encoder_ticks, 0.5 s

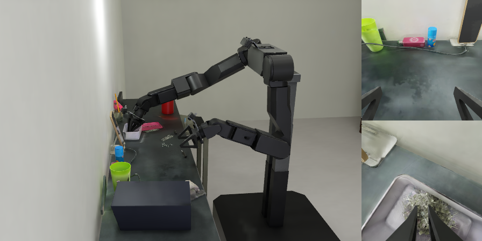R joints -59 11 53 -27 -47 14 42, 687 -143 40, 49 25 -84, 45 -89 0, 15. L joints -2 -5 1 113 4 1 -43, 438 234 128, 92 2 -39, 1 -100 -2, 99. Camera 586 1792 799, -9 -94 -34, -100 9 0
1373,2172,2656,1738,1515,2209,2530,15,2023,1989,2062,3332,2096,2054,1553,99

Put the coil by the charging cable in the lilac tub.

1386,2215,2642,1599,1500,2154,2613,17,2020,1987,2064,3330,2100,2053,1558,99
